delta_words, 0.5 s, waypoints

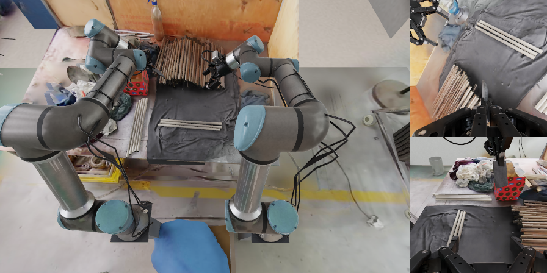R -13 831 740, -71 71 0, 0 0 100, 86. L -269 799 803, 52 83 18, -69 54 -48, 4. Camera 1061, 0 89 46, 100 1 0

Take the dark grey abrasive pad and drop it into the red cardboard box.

R right 6 up 3 near 1 tipaway 0 open 1 L left 93 up 14 away 49 tipnear 12 ccw 35 tipleft 11 close 4
